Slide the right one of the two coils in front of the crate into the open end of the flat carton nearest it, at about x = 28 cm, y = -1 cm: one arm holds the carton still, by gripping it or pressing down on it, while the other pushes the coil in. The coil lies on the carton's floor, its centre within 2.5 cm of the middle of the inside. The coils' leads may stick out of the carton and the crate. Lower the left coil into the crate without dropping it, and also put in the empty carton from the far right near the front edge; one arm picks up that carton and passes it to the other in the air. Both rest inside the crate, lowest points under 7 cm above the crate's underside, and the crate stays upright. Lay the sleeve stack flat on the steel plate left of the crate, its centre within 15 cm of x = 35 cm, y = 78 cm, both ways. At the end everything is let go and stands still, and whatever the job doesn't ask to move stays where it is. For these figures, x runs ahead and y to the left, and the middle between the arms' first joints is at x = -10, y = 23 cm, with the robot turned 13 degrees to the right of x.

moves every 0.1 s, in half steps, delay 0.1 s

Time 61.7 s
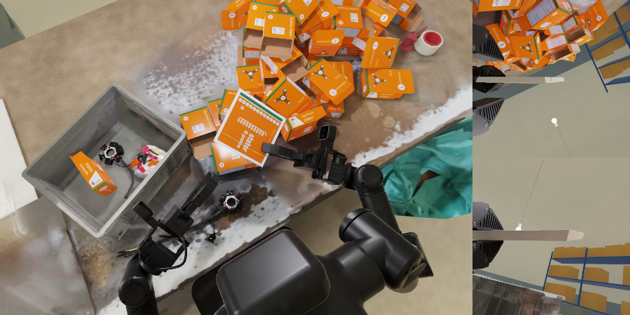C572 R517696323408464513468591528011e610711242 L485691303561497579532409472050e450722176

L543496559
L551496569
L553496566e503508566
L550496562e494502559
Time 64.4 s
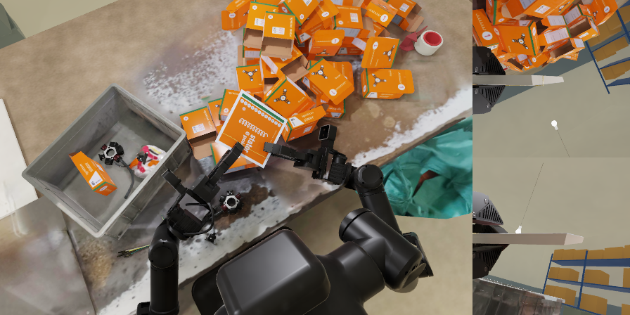C572 R519695322408462512466590528037e611710242 L501691322561497579531409473011e448724192

R553530497e537472492 L458494458e456486454
R560536496 L452494448
R545536495512494490540 L417494437500482496490
R528530498525488485540 L386494432497464488490
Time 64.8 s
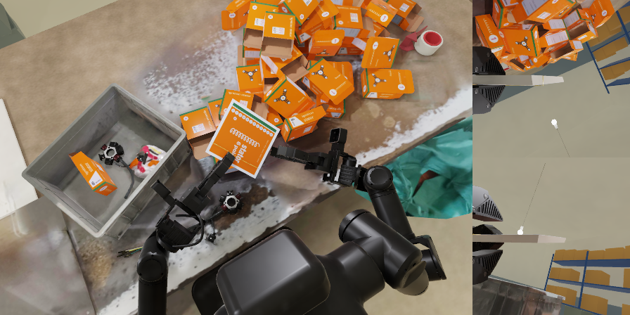C572 R527699321408463510467590529044e616707242 L492690314559497580531409474011e444721182

R502518501533476478540 L374496421495458482490
R486516502534468472540 L369496417495456482490
R478512500535464470531 L368498416494456484490e572452375
R478514500536464471520 L369498417493458483490e579448392
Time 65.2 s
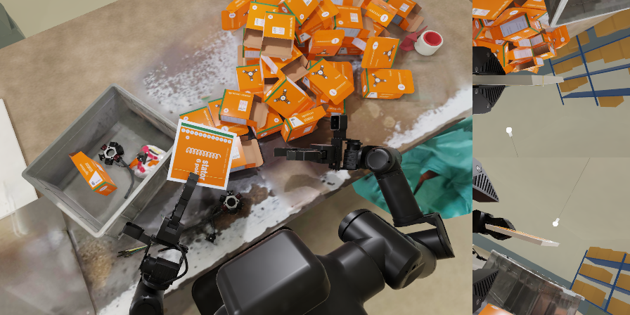C572 R527703320404480482474585545099e622701259 L464690297530494595524404487011e454713153

R478514500536464471509 L367498418493456483490
R479514503538466472500 L367498418494456484490
R481516502538468472500 L369496417493458483490
R481514502541470471500 L369496417492458485490
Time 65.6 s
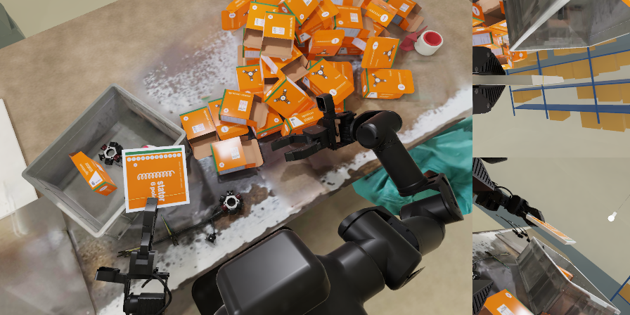C572 R523705319409503459476577559108e625692277 L440690282502496600513401496011e467704138

R482514500542470469500 L371496417491458487490
R484512501543470470500 L371496417491458487490
R486512502543470470500 L371492417491460487490e518458473
R486512502544470468500e479440566 L371492417491460487490e502466477
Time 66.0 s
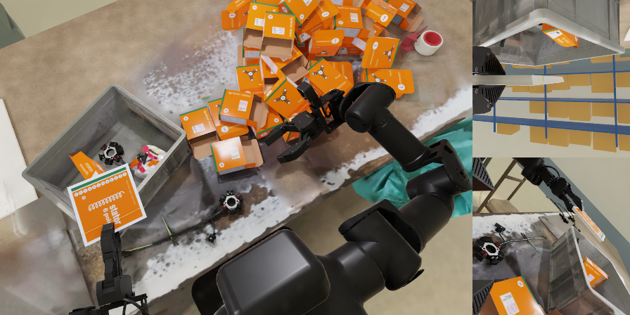C572 R520708319423535446477563574108e624680292 L413690265472504596500400505011e477695131

R488512506547470467500e469448563 L376492417491460487490
R487508505546468469500 L376488417493460488490
R488508503548466470500 L373486418493458488490
R485508499550464471500 L372484420491458487490e457520510
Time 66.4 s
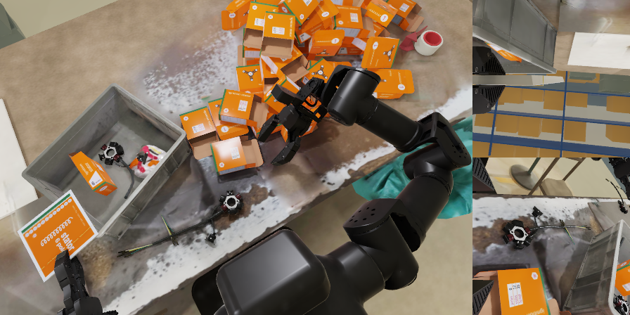C572 R518711319451571449469540586108e616670306 L383692245444519581482402510011e476693129

R470520479546458474500 L383492425493458488490e442526514
R457532461542454474500 L391500432492460489490
R450546442539448474500 L405524443494468490490
R446550436541444475500 L415538450495474493490
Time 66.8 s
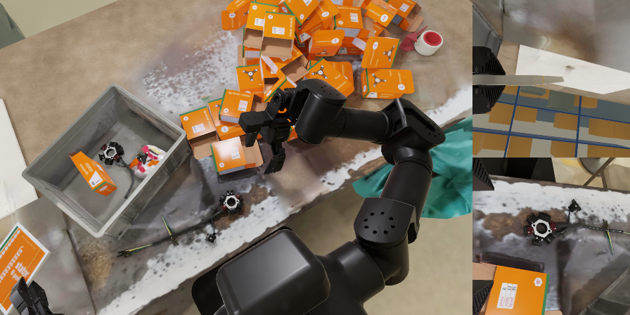C572 R512717314478590462451524584108e602668316 L363694232428530562470405510011e468698132

R447552434543440476500 L429562454493476492490
R449552435545436480500 L435572460493478492490
R451552436549434482500e344436529 L442582463494478490490e480532532
R451552436551434482500e324428510 L441582462493476492490e479536539
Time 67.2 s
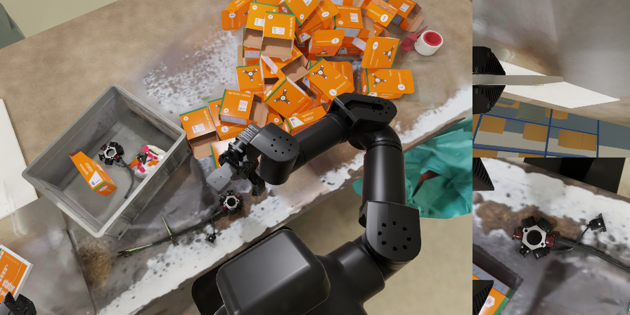C572 R500729298506600492419509558108e573661324 L348711221420539545460409509011e461702137

R462540455548440492500 L452566470495480493490
R472534466542446500500 L462548477495484493490
R488518483522470500500 L478516491498492499490
R495506496507490499500 L488496501
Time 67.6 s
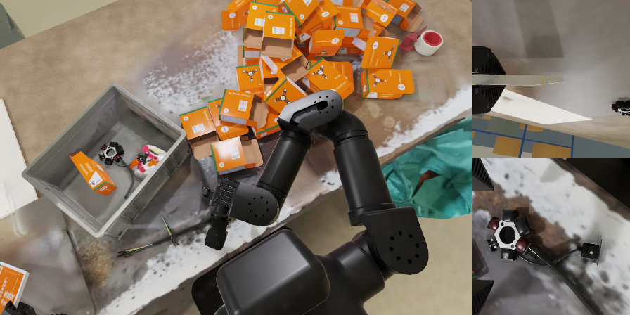C572 R495736290507598521404501527108e550652324 L341723215418546535454412507011e458707141

R496498505 L495488502
R496500503 L496488500
R495500502 L496488500
R495500502 L496488500
R495500502 L496488500
R494500504 L496488500
R494500504 L496488500
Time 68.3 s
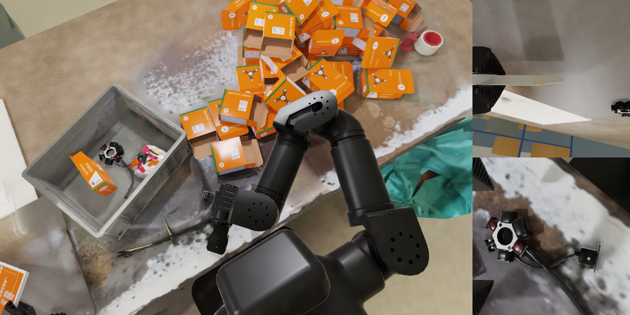C572 R495736291507597521404501527108e548651323 L341723216418545535454411507011e458707142

R496500503 L497492501
L497494501
hold
hold
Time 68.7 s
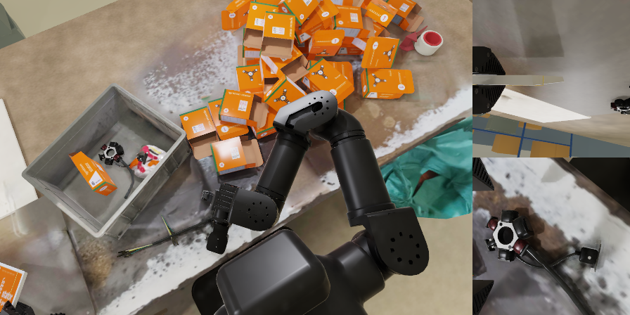C572 R494735291507597522404500528108e548652323 L340722216417544535455411507011e458707142

hold
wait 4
R500516500 L500514500
R500532500 L500530500
R504550497 L503550499499500497524
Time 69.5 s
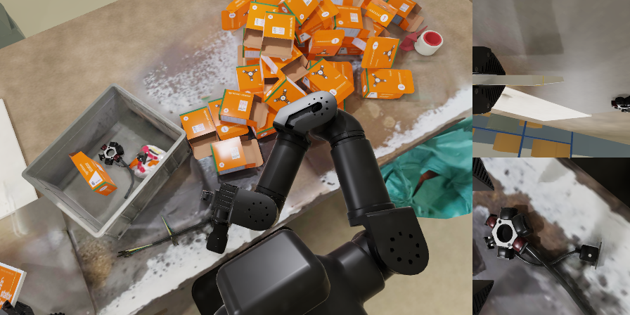C572 R494737291506597522404499528108e548653323 L340722216417543535456410507011e458707142

R504560497 L503558499499500497524
R505550498 L503546499499500497520
R505536498499502497500 L505536498500500496508
R501520498500502500460 L510534498
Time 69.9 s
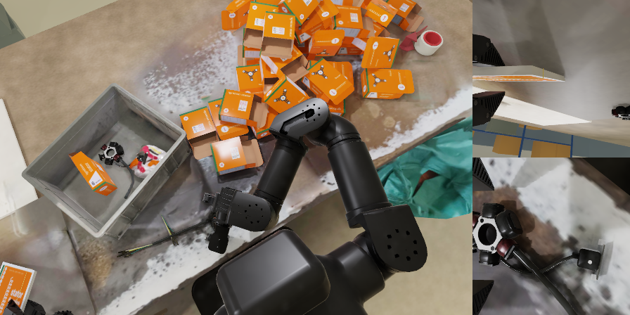C572 R494748291506597522404500528108e548659323 L340730216417544535456410507034e460708143

R501512498500502500460 L515546496
R500504500500500500464 L520556496
R500500500500500500477 L521558494
R500472500500500500486 L537542492
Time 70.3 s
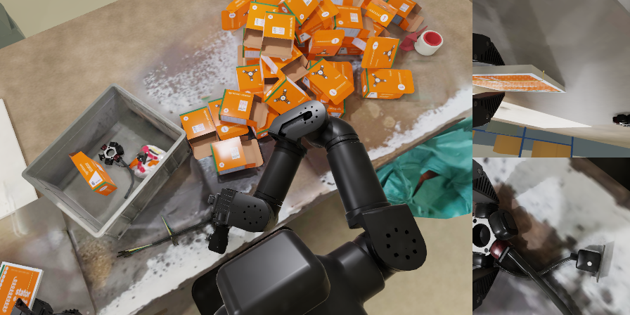C572 R495749291506597522404500528084e548659323 L342738216417543536456410507034e464708143

R500444500500500500486 L553526488
R495436511505480504486 L561514489
R497444521508462506490e549446517 L563512489e534474472
R507462528509448504490e574446518 L555512491e521472470
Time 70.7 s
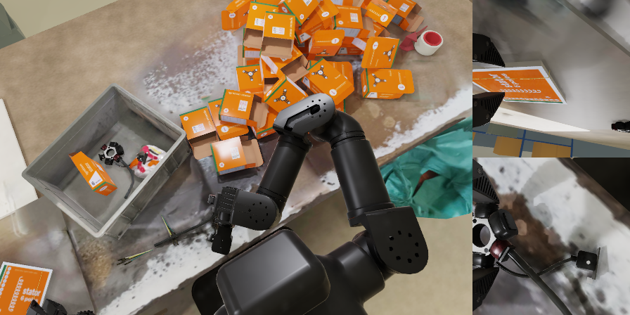C572 R495740292503597524401499514084e553652324 L352739214417543535456410506034e470707140

R512476530510440503490 L547514494
R513478533512438503490 L526474497
R512478535512438503490 L512438497
R514478536510438503490 L518410513499498502506e471486486
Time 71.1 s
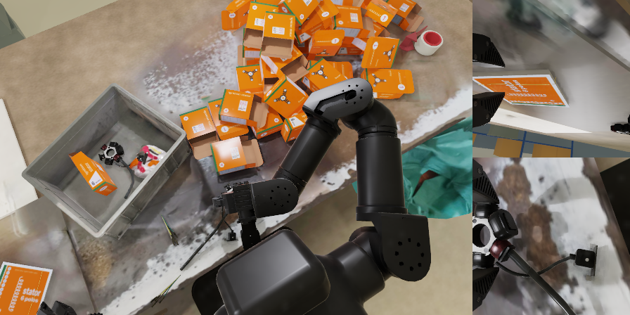C572 R498736296489596527405498468084e569641326 L358733213418544535455411507034e472703137

R513476537510440503490e590460488 L533408529499496506506e463498498
R509476540512440503490e583470485 L576444568491514514505
R508480539510440503490 L606480594481532520500
R511482541508444502490 L626512601474538516500
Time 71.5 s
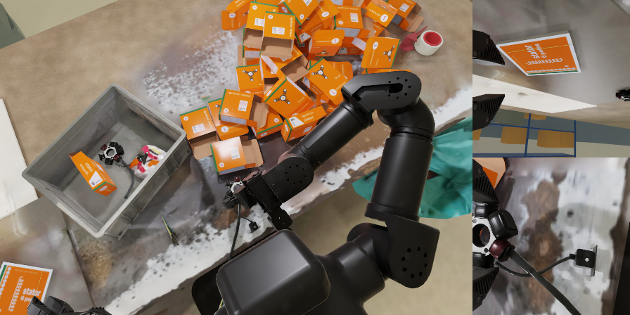C572 R501734300477594524427500432084e584634324 L366717222414536537466407514040e468702135

R513482546508450502490 L631516601472540517500
R515486547507462499490 L633518602472540516500e526500501
R517488548504472497490 L630520599472540513500e525504503
R515492547502474496490e519500494 L627516595471542510500
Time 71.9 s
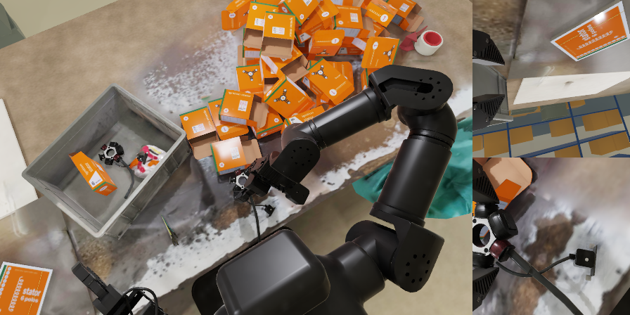C572 R505732307470594517457502410084e592629321 L395716246423532555492409542040e470700134

R516494550502476496490e515504496 L625510596472544513500
R514494549501476498490 L625504596473546514500
R517494548500474496490 L625504596472548511500e476520517
R514492549500474496490 L625498594473550514500e463526526
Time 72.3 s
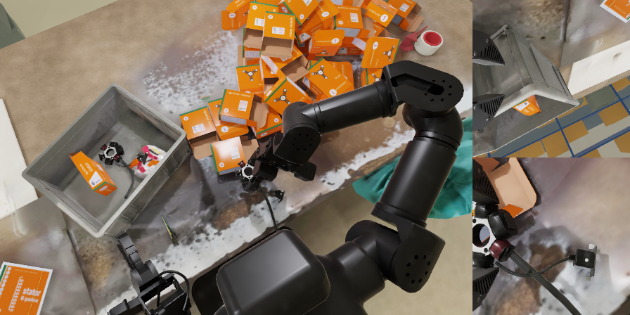C572 R510733316472595510476503403084e595629320 L420717266441538571519421558040e466703137

R512492548502474496490 L622494592475552515500
R515494547501474498490 L624492593474556516500
R516494545499474497490 L622488592475558519500
R515494547499474497490 L620486592478562523500
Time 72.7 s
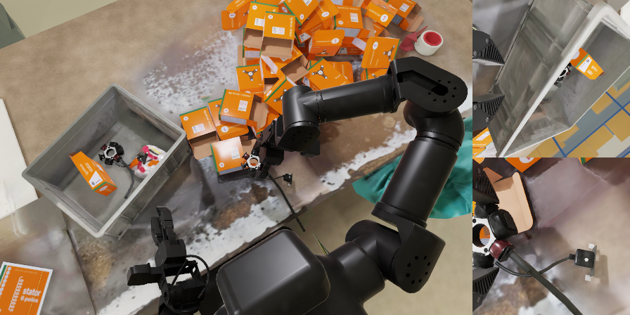C572 R515733324474597503496502400084e596629320 L446717284466549581551438559040e453711150

R514494545501474498490 L620484592479564525500
R516494545501474498490 L616484592478566532500e437548676
R518496545499472497490e510508498 L614484595479568534500e448530704
R513496537499478497490e507508499 L599492599481564535500
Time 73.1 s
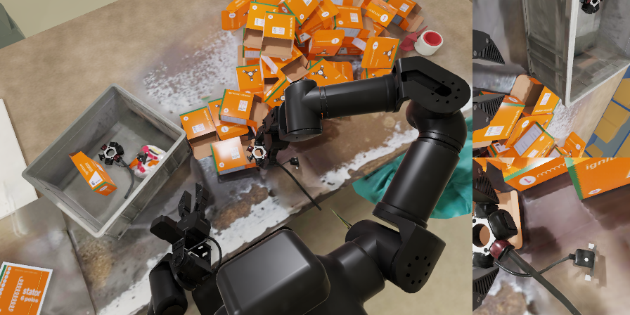C572 R520733333477597497517501402084e597629319 L472716302496560580585461534040e439717181

R509498527499484497490 L588504603480564537500
R500496513500490500490 L567524608480558537500
R497496507 L550538613484552537500
R492494503 L537540589484544532500
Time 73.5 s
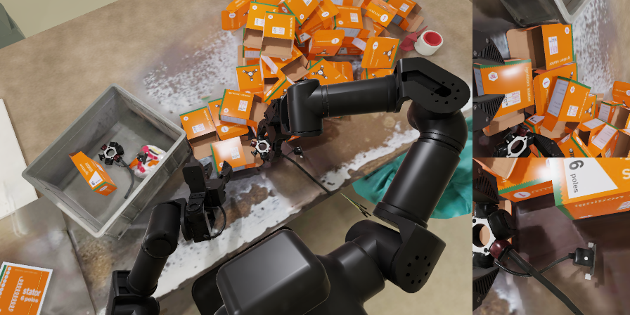C572 R522734336479598494524499403084e598630319 L487720323512571569599487496040e432710218

R492494503 L525534568487538531500
R493494501 L514520536492522516500e489448559
R493494501 L504508511497504505500e489476519
R494494504 L501508498
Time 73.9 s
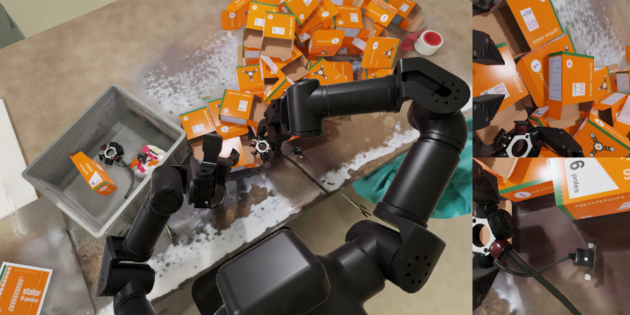C572 R522734336479598494524499403084e598630319 L490724331513576564598500481040e430700234

R494494504 L504506495
R494494504 L504504497
R492494503 L504504497
R492494503 L504504497
R494494504 L504504497
R494494504 L504504497
R492494503 L503504499
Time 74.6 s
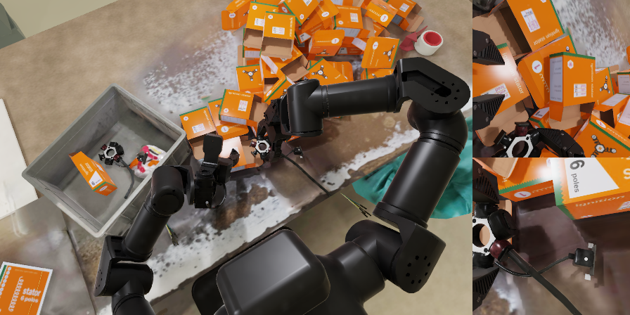C572 R522734336479598494524499403084e598630319 L490724331512576564598500481040e430700234

R492494503
R492494503
R494494504
R494494504
R494494504
R494494504
R494494504
R495496502
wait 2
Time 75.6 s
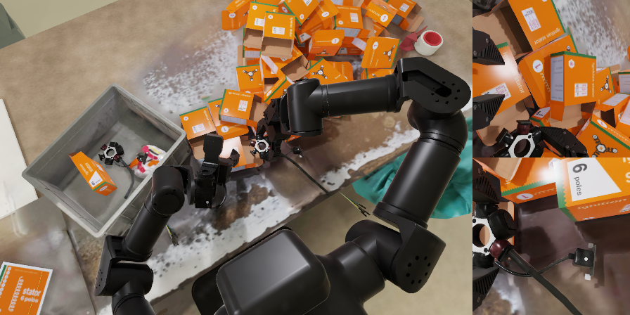C572 R521733337479598495525500403084e596630320 L490725331512576563598500481040e430700234

hold
R495514502501500494490 L495518506
R492528503503500488490 L489536514
R490542502504500482490 L486546511
R490550502503500479490 L487546509
R482542500504500482490 L494538504e491500491
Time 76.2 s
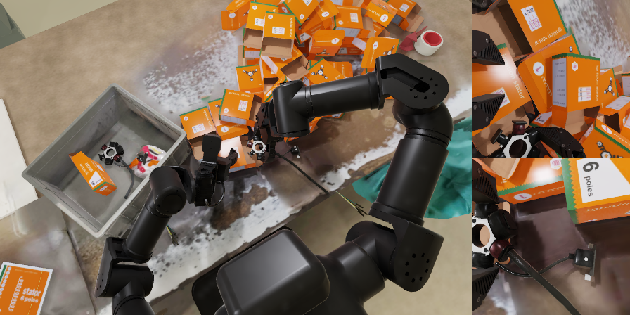C572 R519739337487599497524500403084e588629322 L489731334513576564598500480040e430701233

R479530498503500484490 L496532498e490498493
R481516498502500487490 L495522497
R489510499503500490490 L495520497
R496506500503500495514 L493516497
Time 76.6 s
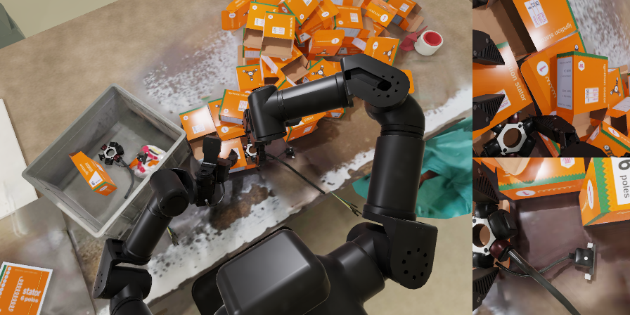C572 R515744337497600499524500403084e574630325 L489735335513576564598499480040e429701232

R496506500501500498505 L494514495
R502504501 L495514493
R505506498 L493516492
R521504502 L493514492
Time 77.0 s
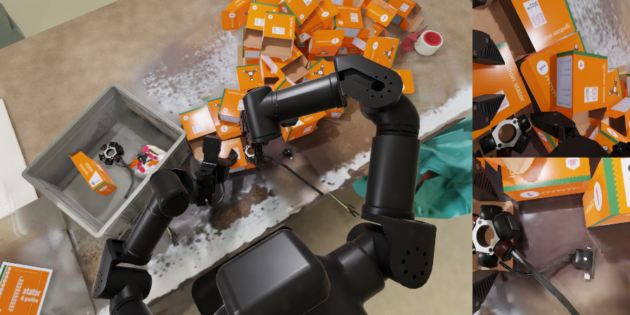C572 R513744337498600500524501403089e573631325 L489735335513575564598500481040e429701232

R538502505 L495514493
R559500506 L495514493
R566498505500500496500 L493514492
R556500505 L495514493e489492499
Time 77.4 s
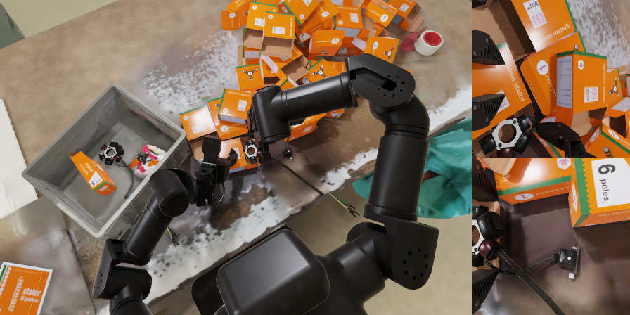C572 R522743339498600500525501403089e578630324 L489735335513575564598500481040e428701232

R541500502 L495514493e489492499
R530502501499502497460 L493514492
R521504499499502497460 L493514492
R513504500499500497460 L495514493
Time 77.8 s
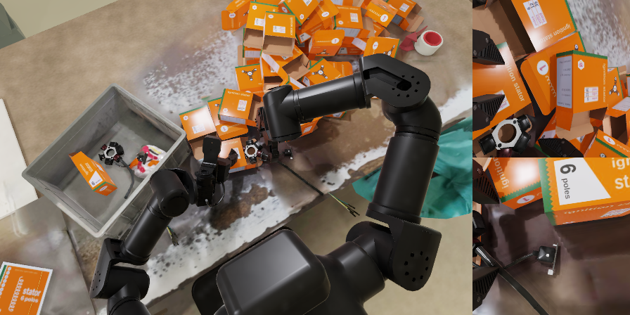C572 R527742339499600500524500403066e583629323 L489735335513575565598499481041e428700232

R510504503501500498471 L495514493
R496506500501500498483 L495514491
R483506498501500498491 L495514491
R466506497 L495514491
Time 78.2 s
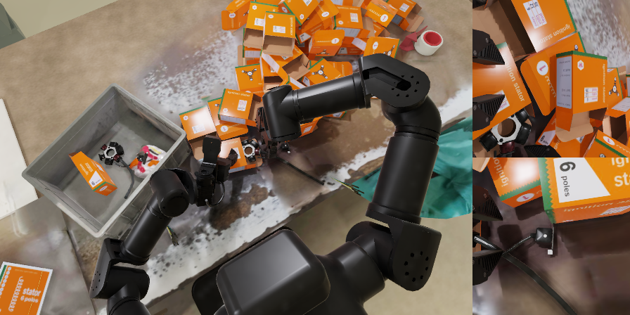C572 R525742339499600500525501403038e581629324 L489735335513575565598500481041e427700232

R460504492 L495514493
R457504492 L495514493
R455506492 L495514493
R455506492498500504500 L495514493
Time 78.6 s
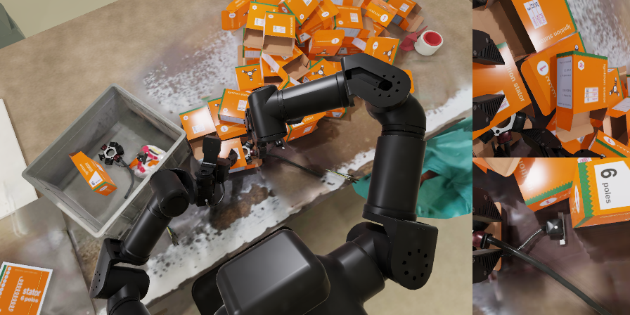C572 R517743338500600501524501403037e574630325 L489735335513575564598500481041e427700232

R458508491497500507500 L495514493
R466514492493500523500 L495512493
R471518491491500538500 L495512493e491492500
R486516491488502539500 L496512494e491492500
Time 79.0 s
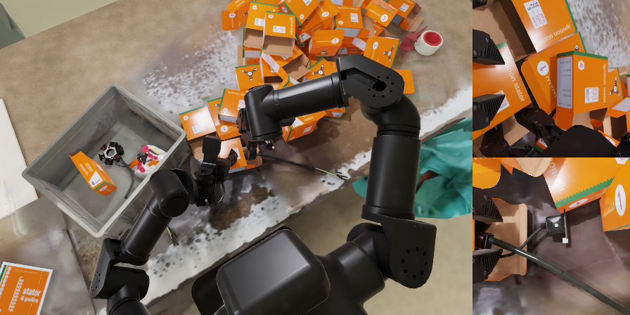C572 R507744337483599497525501403037e577633325 L488735335513575564598499481041e427699232

R487514489489502537500 L496514494
R487510489490500531500 L496514494
R488508488492500525500 L496512494
R492506489496500513500 L497512492
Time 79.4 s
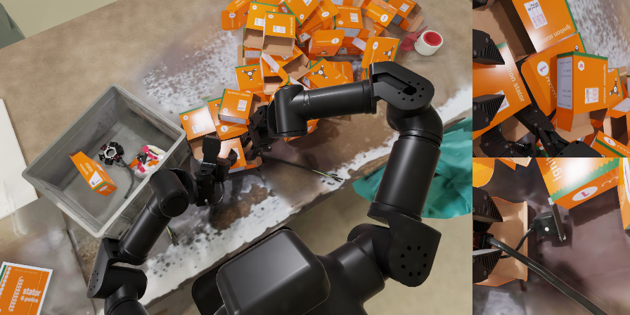C572 R505746337462592492524501403037e591638323 L488735335513575564598500481041e426699232

R496504489 L497514492
R505492494 L499512493
R512480494 L499512493
R521468499497498501533 L497490492
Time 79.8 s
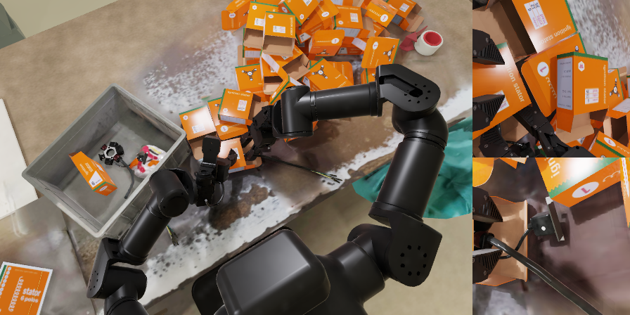C572 R505744336460591491524501403037e596639322 L488735335513575564598500481041e426698232

R528462502498500499533 L498470490
R539446501500506504526 L494438475
R549436495498508508511e587512458 L491410460
R557432492497510510500e594522448 L484406441
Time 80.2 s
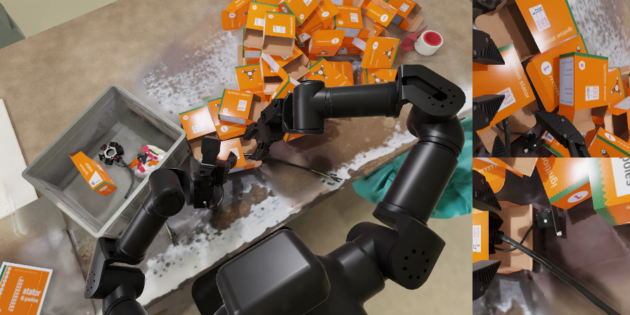C572 R512733336458590491522500402069e606638317 L487726328513578562598500481041e424696231

R552428494498510513500 L480408432
R543440494497508510500 L483422443
R535454497498508508500 L487436458
R519476498 L494464479e470468492
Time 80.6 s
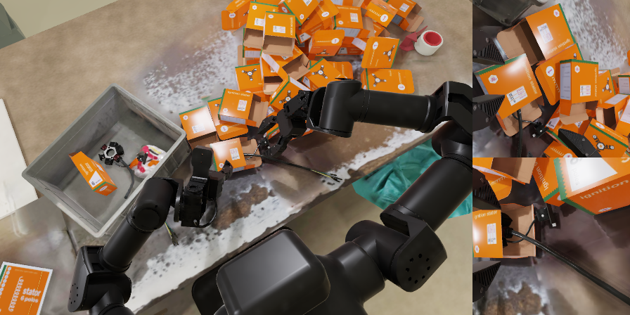C572 R521720335451587492516500401070e619642308 L485713316513577562598500480041e418692228

R507494499 L497482496e481476498
R502504496 L497494501
R504506495 L500494500
R504506495 L499494502
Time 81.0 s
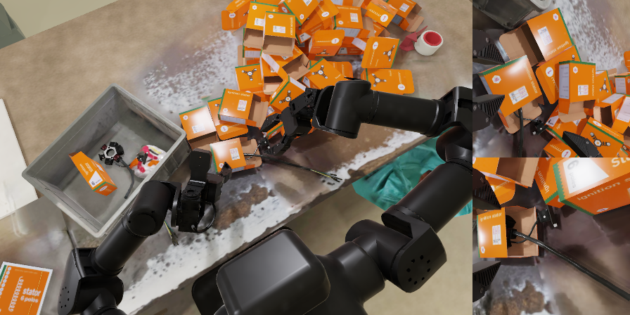C572 R521719336450586493515501401070e622643306 L484711315512577563598500481041e415690227

R504506495 L499494502
R504506495 L499496502
R504506495 L499496502
R504504497 L500496500
R503504499 L500496500
L500496500
L499496502
L499496502
R513514511502500483460 L499496502
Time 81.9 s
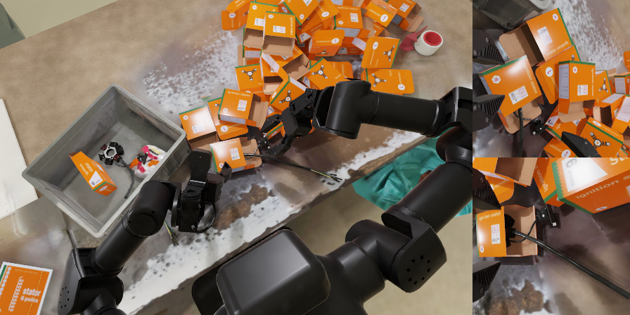C572 R522719335450586492515500401070e619641308 L484711315512577563598500481041e415690227

R523526520505500467460 L499496502
R531534533508498451460 L499496502
R539540539508500442460
R538542541510500443468
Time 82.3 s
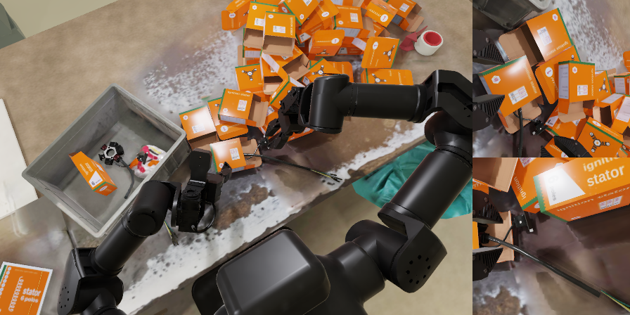C572 R528725340475597496515500401027e609635315 L484711315512577563598500481041e415689227

R538544536510500443480
R527544527504500464495
R515542519501498489500
R517544515
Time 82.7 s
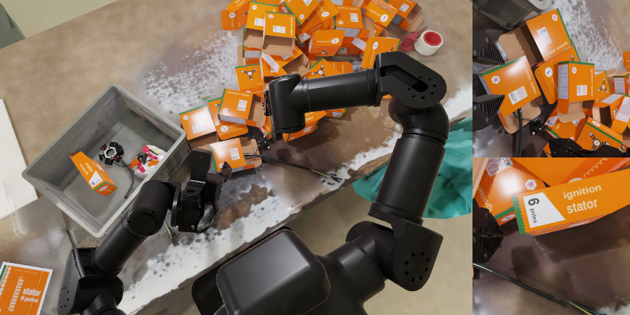C572 R534734348505600501515500401000e588630323 L484710315512577563598500481041e415689227

R516544512
R503528512
R489512513
R478502509
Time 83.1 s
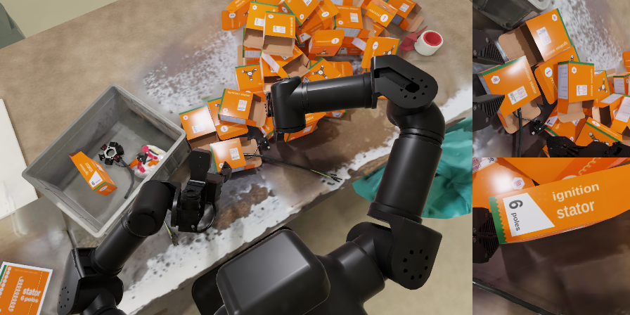C572 R535740350505600501515500401000e587633323 L484710315512576563598500481041e415689227

R475500506
R474498503
R473498505
R478500505
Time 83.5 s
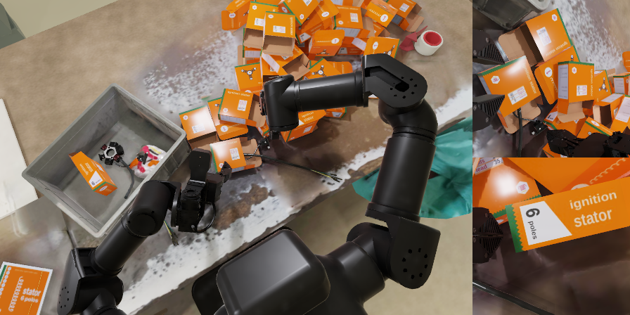C572 R531740351505600501515500401000e583633324 L484710315512576563598500481041e415689227

R483500503
R495480497
R503462495
R497444483498500517500
